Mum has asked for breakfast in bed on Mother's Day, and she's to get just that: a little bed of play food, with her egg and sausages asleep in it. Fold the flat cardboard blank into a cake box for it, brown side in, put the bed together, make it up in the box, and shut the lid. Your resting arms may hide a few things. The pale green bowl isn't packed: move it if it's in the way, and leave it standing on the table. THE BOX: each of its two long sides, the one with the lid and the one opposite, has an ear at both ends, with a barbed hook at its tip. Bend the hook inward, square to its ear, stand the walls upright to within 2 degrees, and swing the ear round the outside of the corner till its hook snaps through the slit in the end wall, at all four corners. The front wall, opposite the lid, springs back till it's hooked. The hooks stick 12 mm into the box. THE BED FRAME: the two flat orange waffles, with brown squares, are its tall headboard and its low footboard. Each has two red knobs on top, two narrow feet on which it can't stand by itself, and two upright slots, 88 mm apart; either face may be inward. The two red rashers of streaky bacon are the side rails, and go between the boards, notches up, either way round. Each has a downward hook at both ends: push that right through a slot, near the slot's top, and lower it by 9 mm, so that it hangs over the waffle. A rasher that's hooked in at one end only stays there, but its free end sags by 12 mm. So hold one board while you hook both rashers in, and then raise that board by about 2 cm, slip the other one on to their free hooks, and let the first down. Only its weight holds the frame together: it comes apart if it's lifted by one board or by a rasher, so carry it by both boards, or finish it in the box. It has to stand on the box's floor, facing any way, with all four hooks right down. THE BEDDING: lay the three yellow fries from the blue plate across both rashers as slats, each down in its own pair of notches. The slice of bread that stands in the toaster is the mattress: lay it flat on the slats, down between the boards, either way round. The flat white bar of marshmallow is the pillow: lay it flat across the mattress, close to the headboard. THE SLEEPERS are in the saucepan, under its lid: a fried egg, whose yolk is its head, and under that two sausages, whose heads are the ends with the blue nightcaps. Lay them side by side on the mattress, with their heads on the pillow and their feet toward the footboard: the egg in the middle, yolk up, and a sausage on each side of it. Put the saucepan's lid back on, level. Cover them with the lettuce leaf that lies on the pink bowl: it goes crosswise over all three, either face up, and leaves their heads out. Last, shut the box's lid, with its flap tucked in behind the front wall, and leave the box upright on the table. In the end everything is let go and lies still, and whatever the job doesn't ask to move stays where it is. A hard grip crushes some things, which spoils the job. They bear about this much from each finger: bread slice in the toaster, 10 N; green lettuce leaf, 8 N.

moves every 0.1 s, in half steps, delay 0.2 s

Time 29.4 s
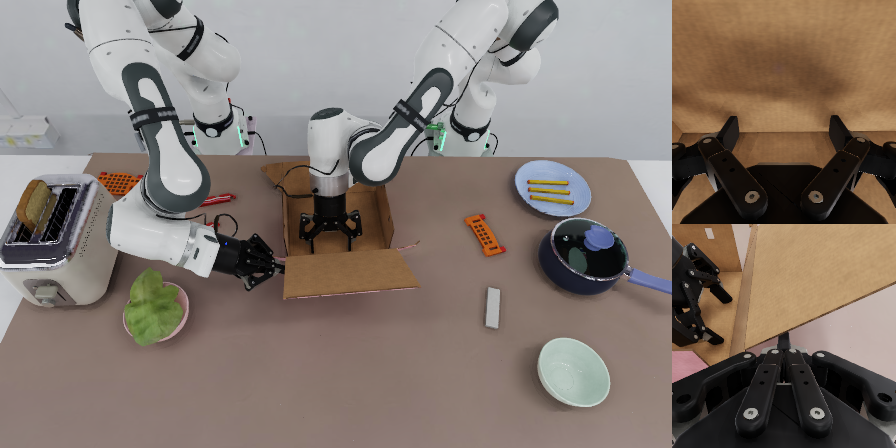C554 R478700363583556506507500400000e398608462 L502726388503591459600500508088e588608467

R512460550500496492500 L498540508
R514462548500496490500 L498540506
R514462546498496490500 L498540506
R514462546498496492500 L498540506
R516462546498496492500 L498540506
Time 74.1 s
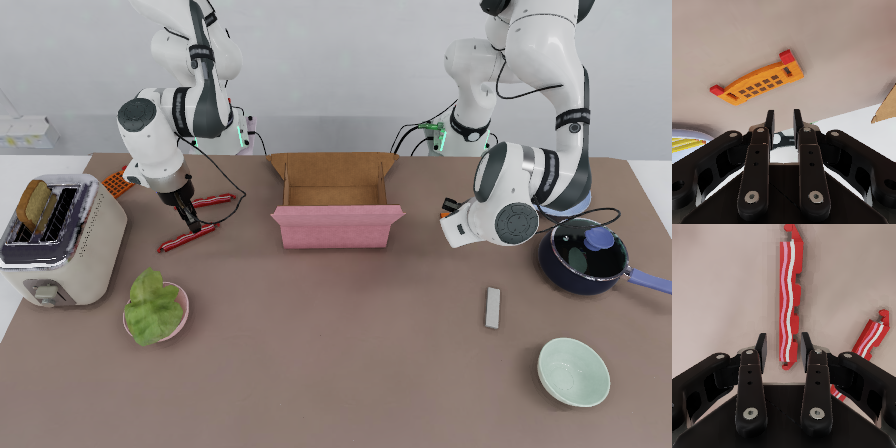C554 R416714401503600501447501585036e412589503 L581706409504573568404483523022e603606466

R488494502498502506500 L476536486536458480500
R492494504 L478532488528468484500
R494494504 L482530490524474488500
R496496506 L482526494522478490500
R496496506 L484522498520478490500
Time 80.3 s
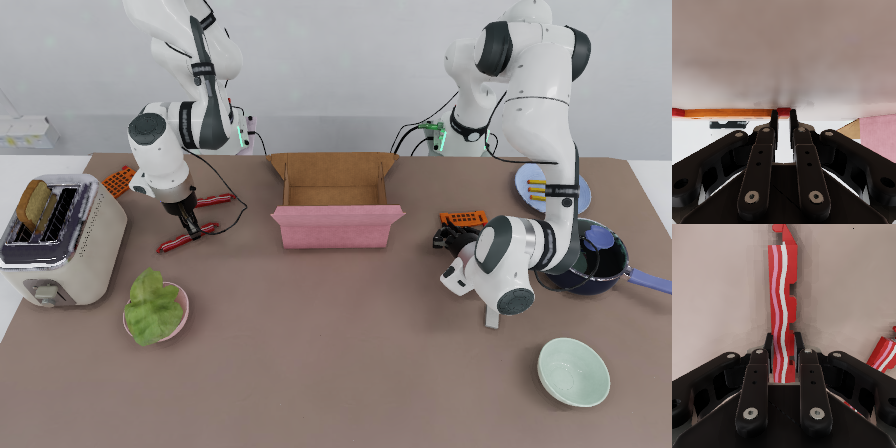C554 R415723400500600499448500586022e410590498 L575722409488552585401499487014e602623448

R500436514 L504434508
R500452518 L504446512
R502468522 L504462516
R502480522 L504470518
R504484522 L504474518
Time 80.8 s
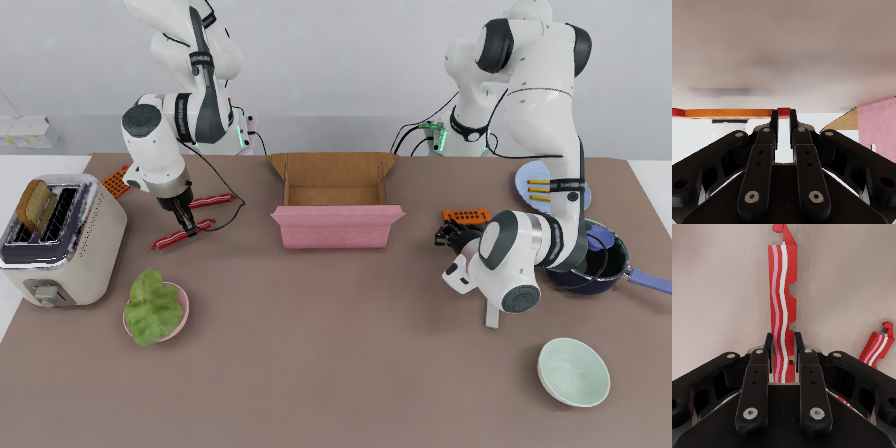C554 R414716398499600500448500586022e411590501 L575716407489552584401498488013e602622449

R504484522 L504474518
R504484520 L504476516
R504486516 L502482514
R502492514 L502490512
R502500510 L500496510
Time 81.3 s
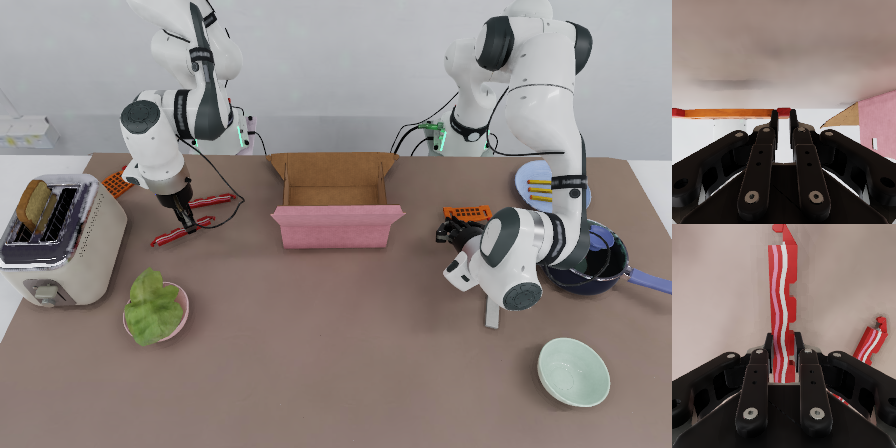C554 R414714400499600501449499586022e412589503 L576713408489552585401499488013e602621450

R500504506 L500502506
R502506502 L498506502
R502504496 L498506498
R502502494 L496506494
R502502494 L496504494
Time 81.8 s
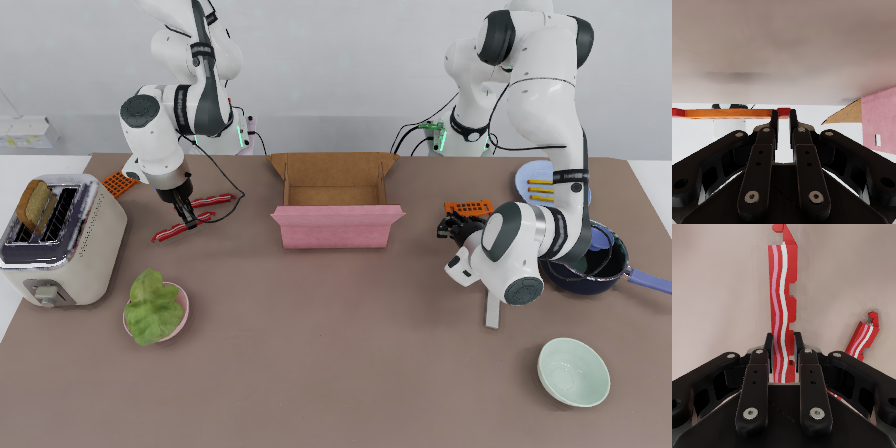C554 R414714402500600501448499586022e412589505 L576712410489551585401500488013e602620451

R502502494 L496504494
R502502494 L496504494
R502502494 L496502496
R502502494 L496502496
R502502496 L496500498
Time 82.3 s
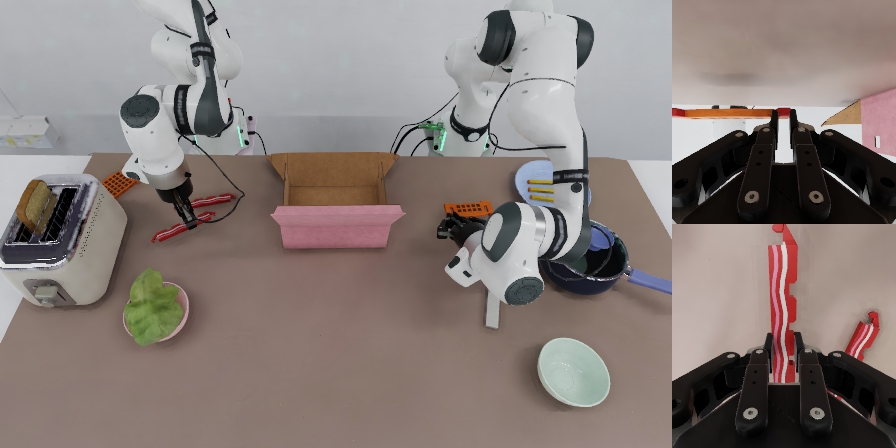C554 R414714402500600500448500585022e412589505 L576712410489552585401500487013e603620451

R500502496
R500504496
R500504498
R500504498
R502504498
R502504498
R502504498
R500504498
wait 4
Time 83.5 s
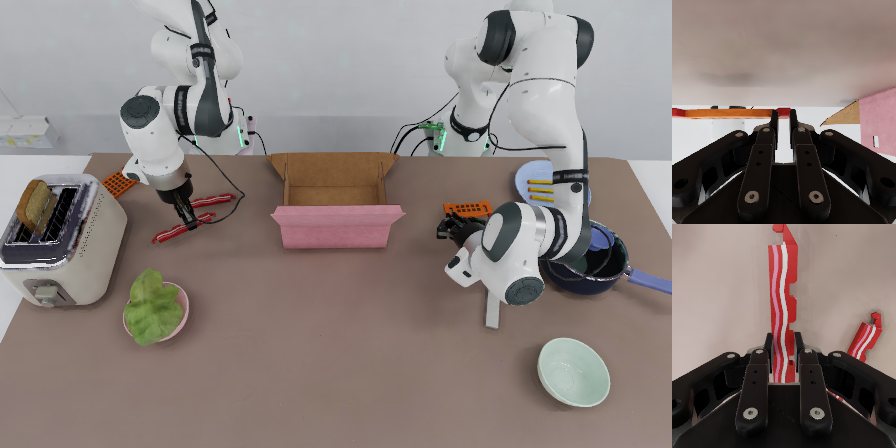C554 R415714402500600500448500585022e412589505 L576712410489552585401499487013e603620451

R500496498
R500496498
R506480498498488512490 L496482500492508508490
R512462498498476522490 L492462500482518518490
R520450502498464532490 L486446504474526528490
R524442508498460538490 L488434510468532532490
R524438514496460542490 L490432520466534532490
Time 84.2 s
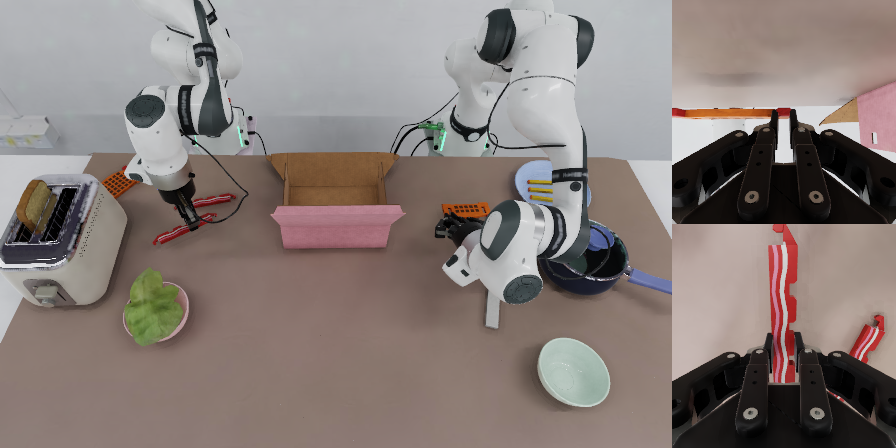C554 R417712400495600499441498580022e413589505 L573710409489555583401492491013e603617453

R522436518494462544490 L492438530466536532490
R520438520492464546490 L492448536466538532490
R520442522492466548490 L492454540466538532490
R522444520492466548490 L492458540466538530490
R524446518490466546490 L490460540466538530490
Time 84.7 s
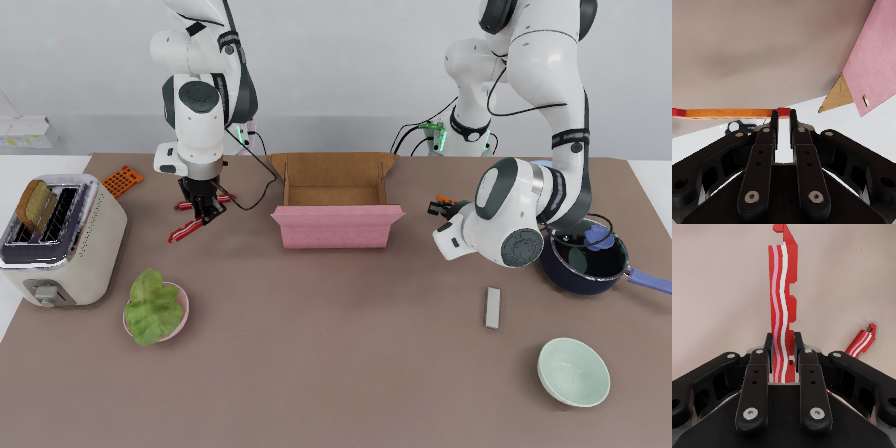C554 R425706400478597493423487563022e416589509 L567699408489567574404473510013e602609462

R524446516490466546490 L488462538466538530490
R522446514488466546490 L484462538466538530490
R522446512488466548490 L478462538466538530490
R524446512486466548490 L474462538466538532490
R524446510484466546490 L470464538466538532490
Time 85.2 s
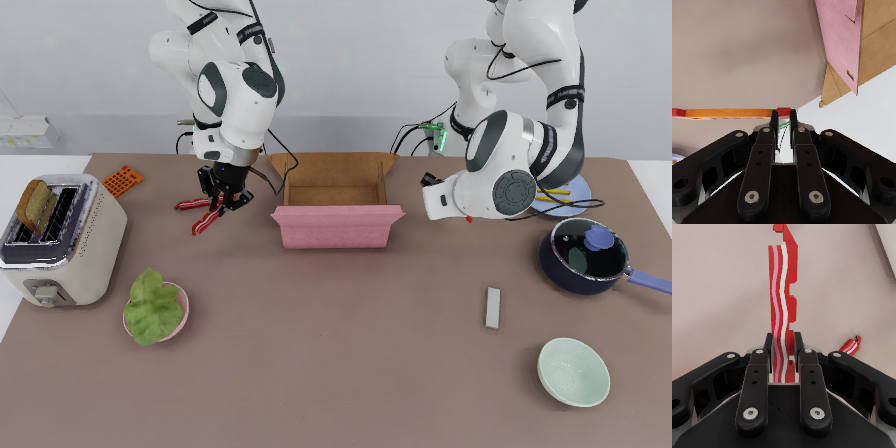C554 R435700402458589480414469540022e419590514 L560690411489579560418459539013e603599477

R526446510482466546490 L468464538466538532490
R524444510482466546490 L468466536466538532490
R524444510482466546490 L466466536466538530490
R526444508480464546490 L466468536466538530490
R526444506478464546490 L464468536466538530490
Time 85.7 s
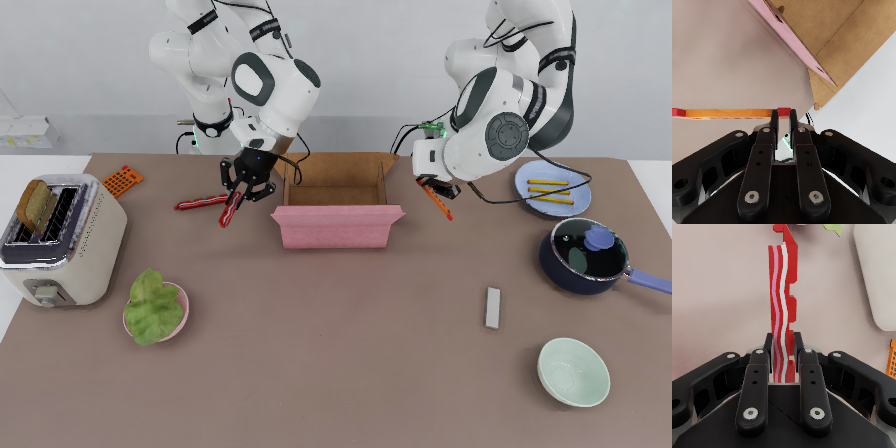C554 R444695403447577464415451520022e422590517 L552682414484587547437454563013e603594489

R528444506478464546490 L464470536464540530490
R528444508478464546490 L464470536464540530490
R528446508478464546490 L464472536464540530490
R528448508476464546490 L464472536464538530490
R528450506476464546490 L464474534464538530490
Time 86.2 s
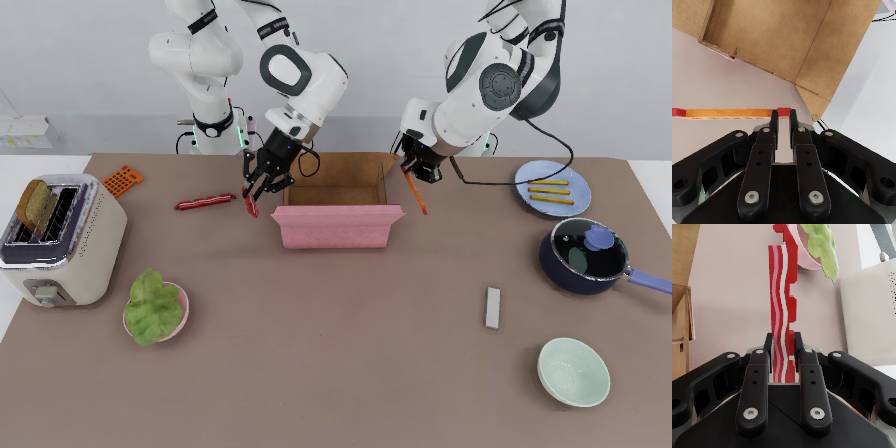C554 R455689404443561445425434503022e424591519 L542675417476591534462458583013e604591501

R530452506478464546490 L464476534462538530490
R532454506478462546490 L464480532462538528490
R536456504478462546490 L464484532462538528490
R536458504478462546490 L464490532462540528490
R538460504478462546490 L462496530462540528490
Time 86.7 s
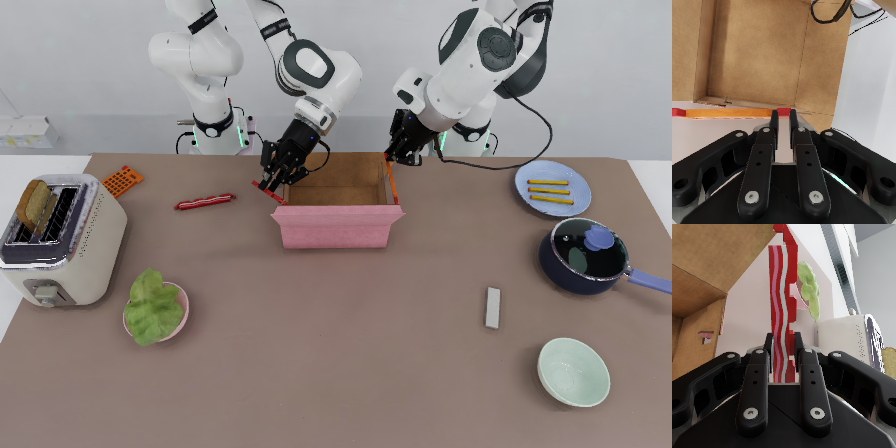C554 R464685405446545429441420494022e425591521 L532670419465591524485470594013e605590510

R542462502478462546490 L462506530462540528490
R544464500478462546490 L460514528460538528490
R546468500478462546490 L478514524470528518490
R548472498478462544490 L496512522480518510490
R546478494480464542490 L510504518486512504490
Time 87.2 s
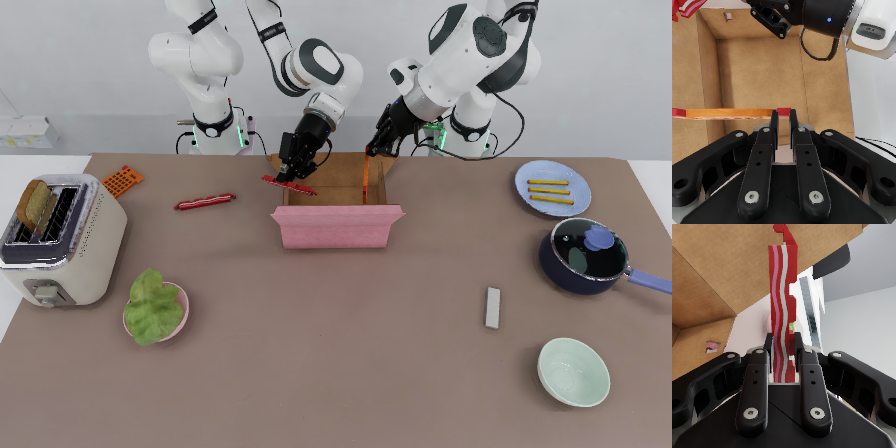C554 R475679406459523412466406491022e427592523 L521670421453587514511490599013e606590517

R540482490482468538490 L512498514488508504490
R532486488484474532490 L512498514490506504490
R518488490486482522490 L512498514490506504490
R514490490488486520490 L512500514492504502490
R514490490488486518490 L510498512494504502490
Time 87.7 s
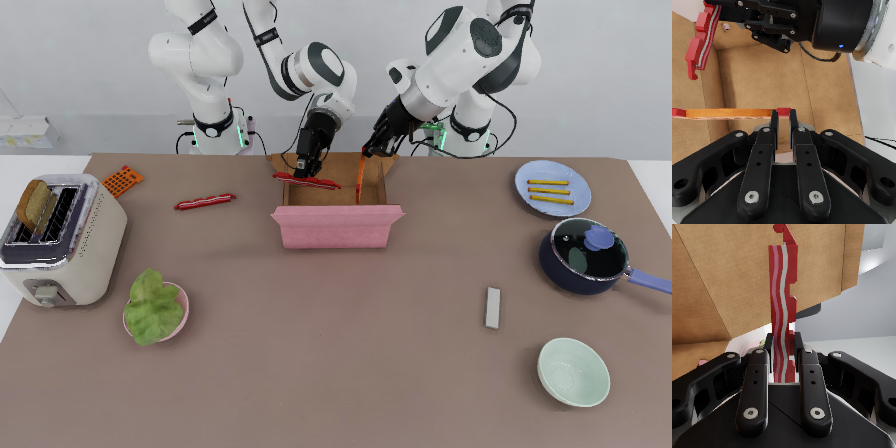C554 R483677406473510404486401493022e427592521 L521670422452587513515494599013e607590519

R516490488488484518490 L506498506
R516490488488484518490
R514490488488484518490
R514492490488486518490 L496502496
R510492492488488514490 L496502496
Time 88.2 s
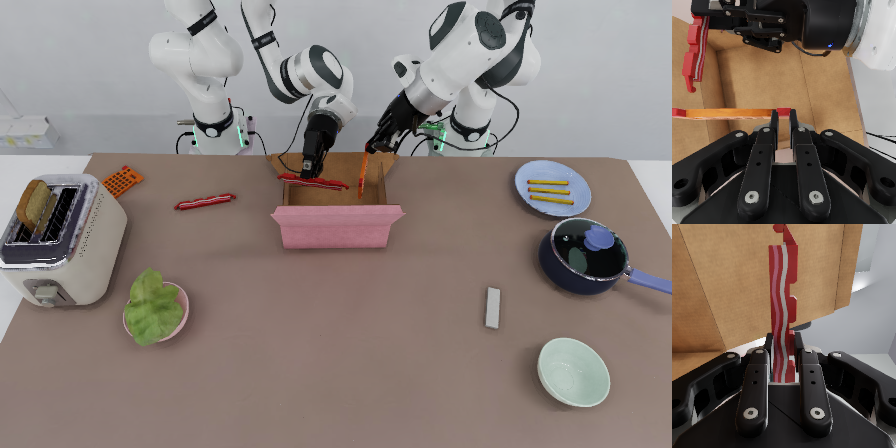C554 R486676404479506402494400495022e428591520 L523670424451587511517497599013e608590522

R506494494490492512490 L496502496
R502494496490494508490 L496502496
R500494496492494508490 L496502496
R500492496492494508490 L496502496
R500492496492494506490 L496502496
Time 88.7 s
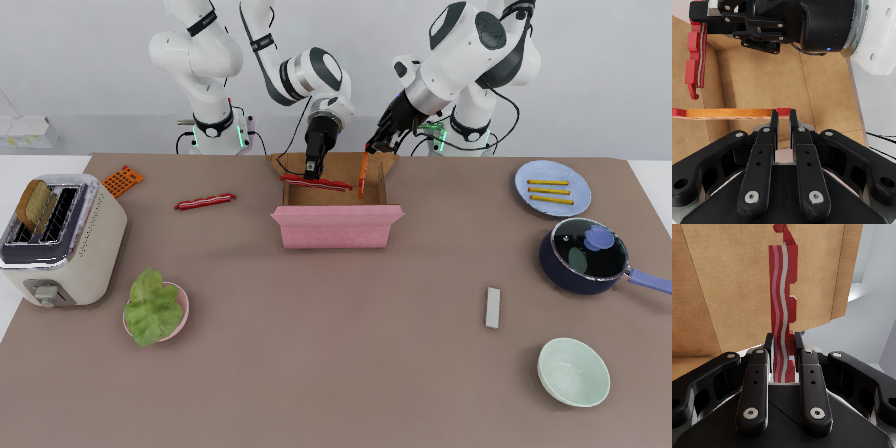C554 R488676404482504402497400496022e428591518 L523670424451587511517497599013e608590522

R498494498492496506490 L496502496
R498496500494498504490 L496500496
L496498496
L496496496
L496496496
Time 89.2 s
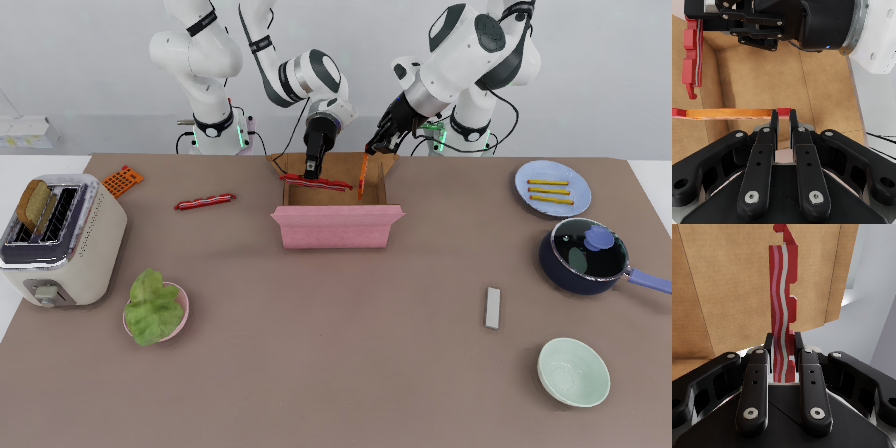C554 R488675403484500401501400500022e428591518 L523671424451587511517497599013e608590522

L498496498
hold
hold
hold
hold
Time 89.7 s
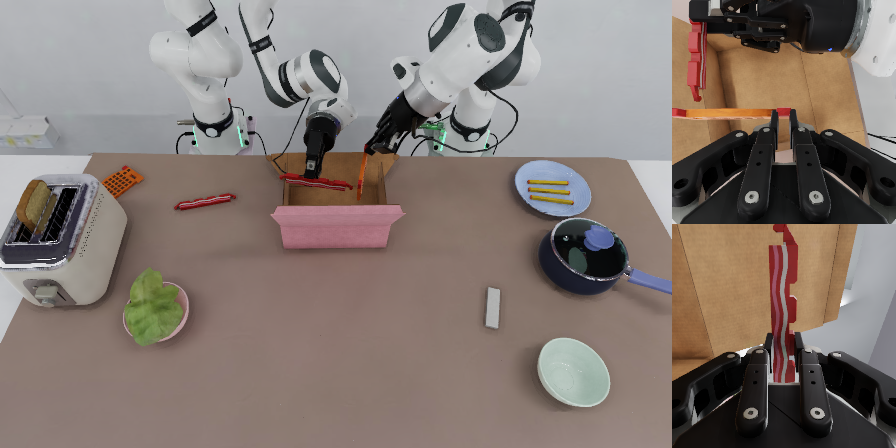C554 R488675403484499401501400500022e428591518 L522670423451587511517497599013e608590521

hold
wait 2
R506500498502500496490
R512504498504500494490
R516506498506500492490
R516504498506500494490
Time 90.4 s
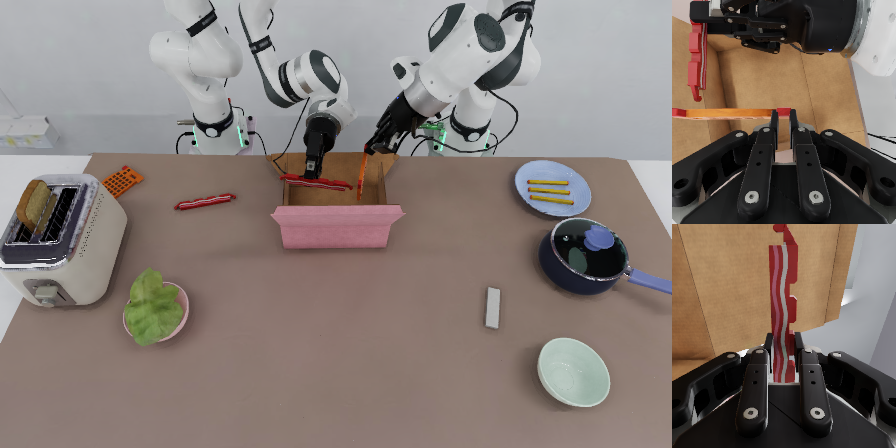C554 R488675403484500401500400500022e428591517 L522670423451587511517497599013e608590521

R514502498506500496490
R512502498
R510500500
R510500500
R510500500
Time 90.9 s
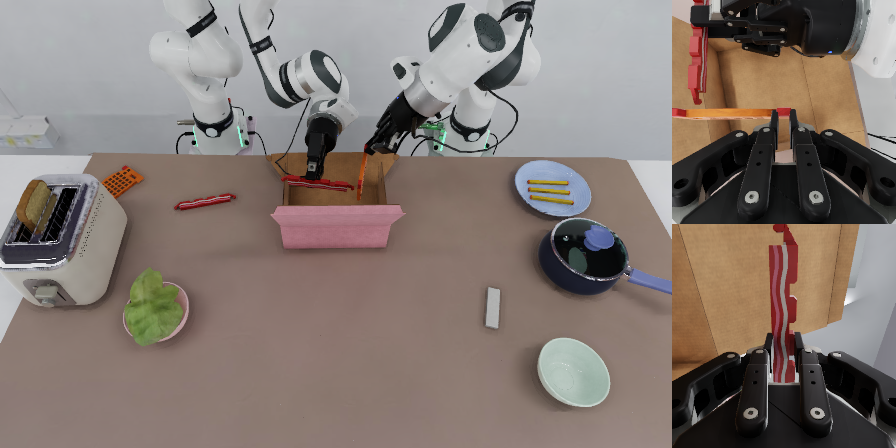C554 R489676403485501401498400499022e428591516 L522670423451587511517497599013e608590521

R508500500
R504502500
hold
R496502500
R494502500
R494502500
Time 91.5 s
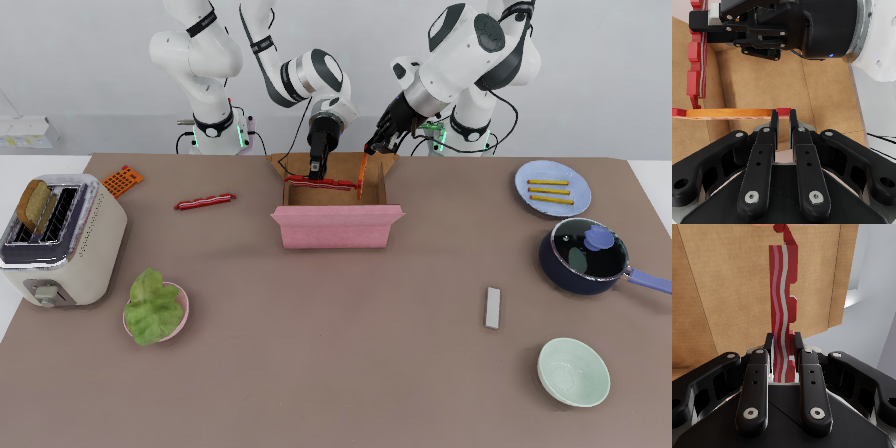C554 R490675403486502401497400498022e428591516 L522670424451587511517497599013e608590521

hold
hold
hold
hold
hold
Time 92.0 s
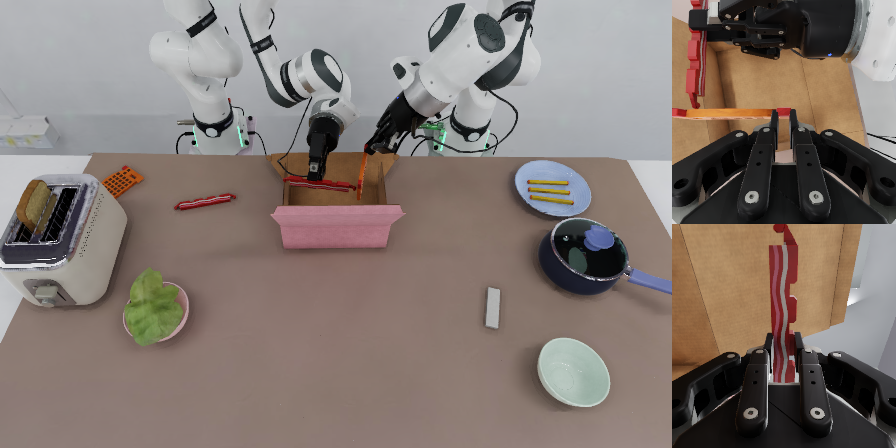C554 R489676403484503401497400497022e428591516 L522670424451587511517497599013e608590521

R502498504
R502496506
R502496506
R502496504
R500494504
R500494502
R500494502
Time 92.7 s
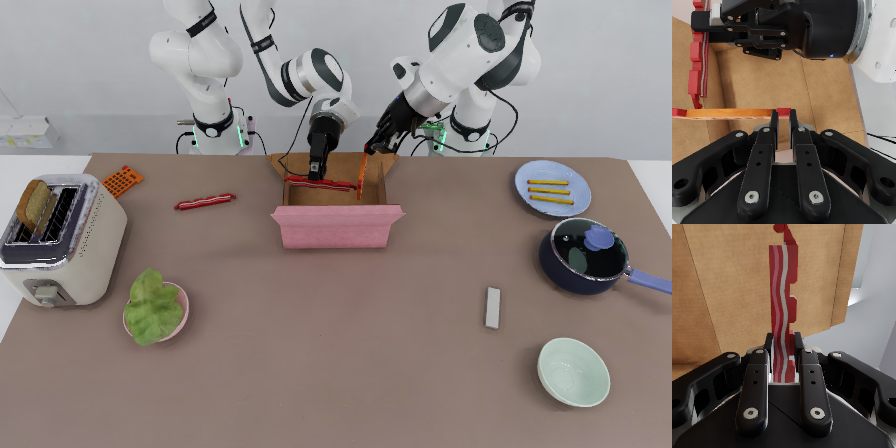C554 R490676404484504401497400497022e428591516 L522670424451587511517497599013e608590521

R500494502
R498496502
R498496502
R498496502
R498496502
R498496502
R498496500
R498496500
R498496500
R498496500
R498496500
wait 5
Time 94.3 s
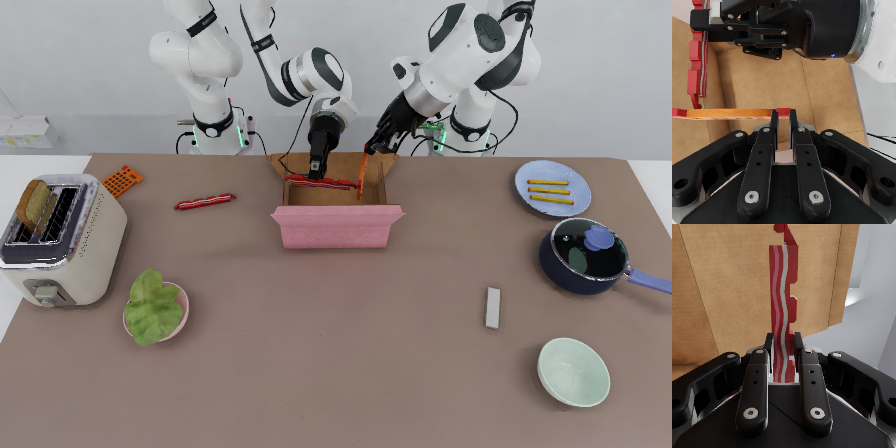C554 R490675404484503401497400497022e428591517 L522670424451587511517497599013e608590521

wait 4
R502504500
R506506498502500500490
R514506496
R520506496
R526506494
R532508492
R530512488
R526516484506500498490
R526516484508500498490
R524514484506498498490
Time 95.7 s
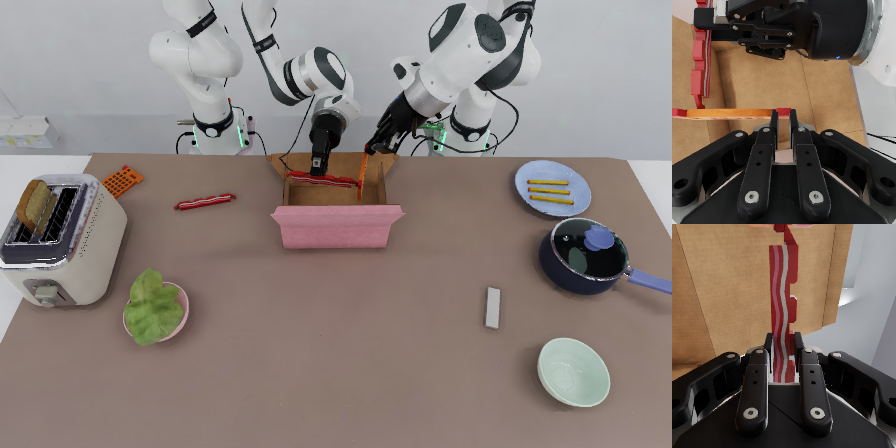C554 R491674405484501401499400500022e428591515 L522670423451587511517497599013e608590521

R524512484506498496490
R524516486506496496490
R524522486506496496490
R522530490506496498490e486504414 L496502504
R520536492506496498490 L494502506
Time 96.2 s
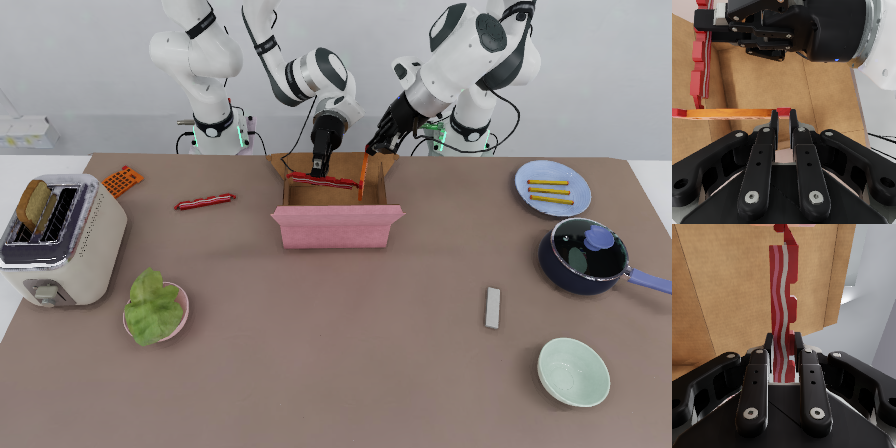C554 R492674404483501401499400499022e427591511 L523670423451587511516497599013e608590521

R518536494508496496490 L496500504
R512536494510498496490
R510528496508498496490 L502500496
R506522496506498498490 L502500496
R504520496 L502500496
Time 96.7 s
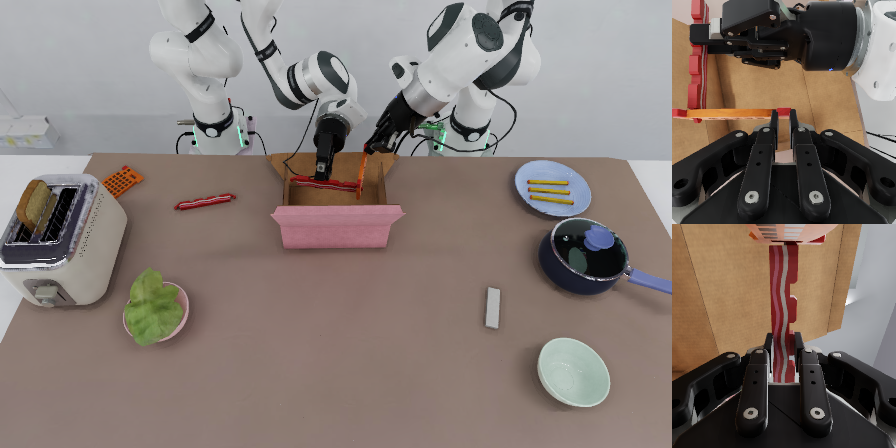C554 R493676403484501401498400499022e426591504 L522670424452587511518497598013e608590521

R504520496 L502500496
R504520498 L502500496
R502516498
R500514500
R498508500
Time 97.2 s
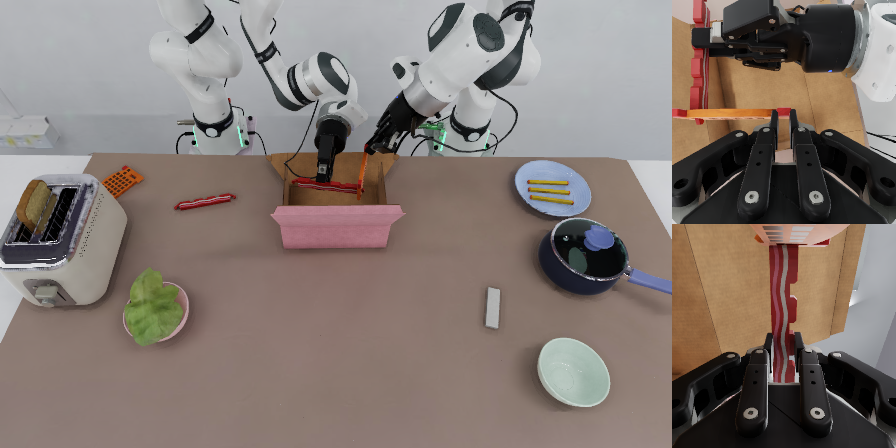C554 R494678403485503401498400497022e426592502 L522670424452587511517497598013e608590521

R498504502
R496504502
R496504502
R496504502
R496504502500502500528
R496504502500502500528
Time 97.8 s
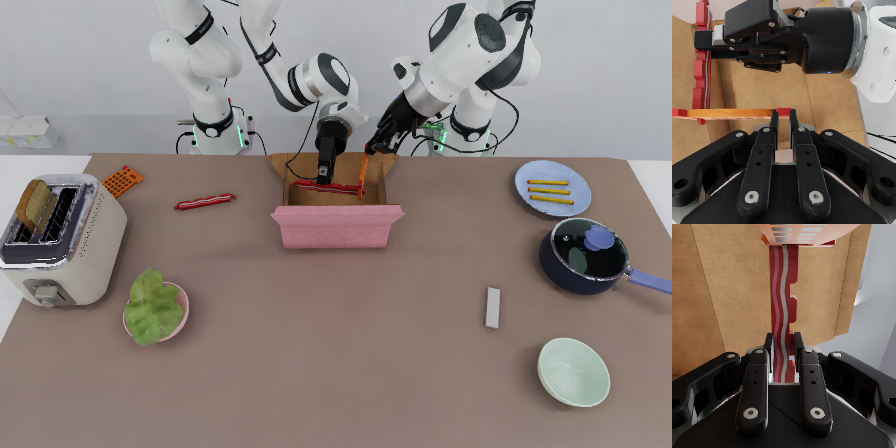C554 R495678403485504401497400497022e425592500 L523670424452587511517497598013e608590521

R496504502500502500528
R496502502500500500520
R498496502498500500508
R500492500
R500492502
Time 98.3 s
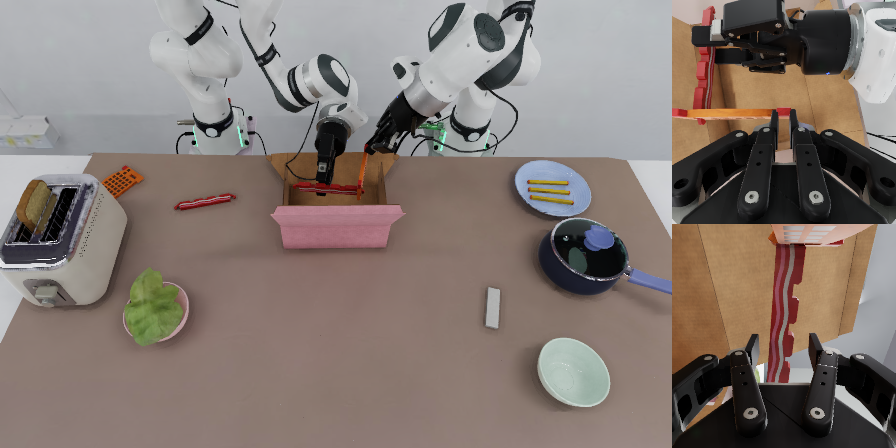C554 R494680403484505401497400495050e425592499 L522670424451587511517497598013e608590521

R500492502
R502492502
R502492502
R502492502
R502494502
R506492530
R510492558
R512490582
R508488596
R500486588508506504500
R492486574518512508500
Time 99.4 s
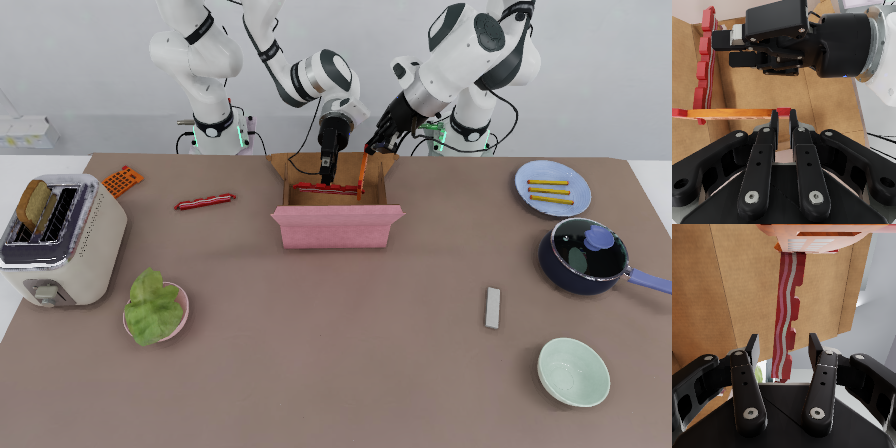C554 R497680411485506401497400494050e426592505 L522670424451587511517497599013e608590521

R480480548528514512500e493506664
R474474528534514512500
R468476510542514508500
R462480502546512506500
R456486496548510504500
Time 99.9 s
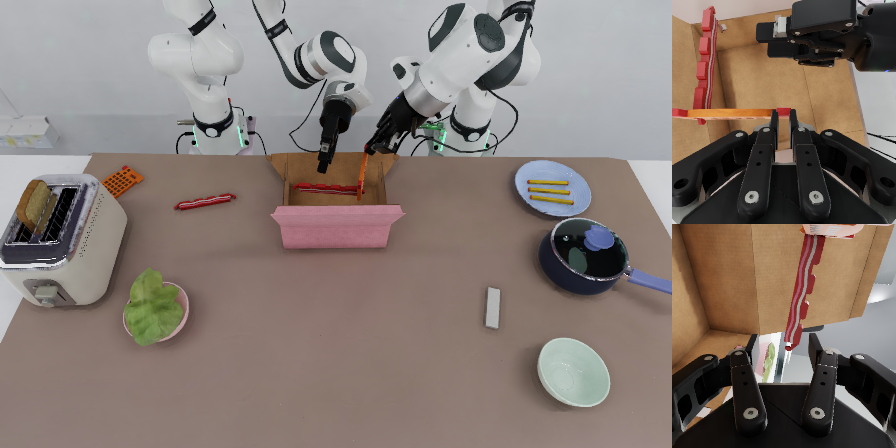C554 R493682421476521405503403478050e426592524 L522670424451587511517497599013e608590521

R452492494550508504500
R444498494552506502486
R438504496552504502486
R432506498552500500487
R426510500552498498500
